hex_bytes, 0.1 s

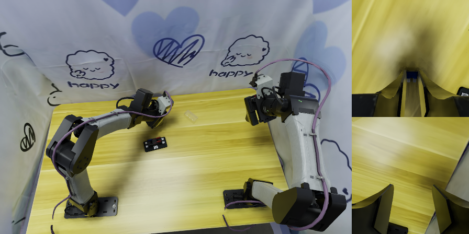R 291 677 371, -23 82 53, 92 0 40, 60. L -83 851 439, 55 75 37, 55 1 -83, 18. Camera 870, -1 88 47, 100 1 0

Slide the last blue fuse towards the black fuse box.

8008008008008008004E78047FD801800800800FFF
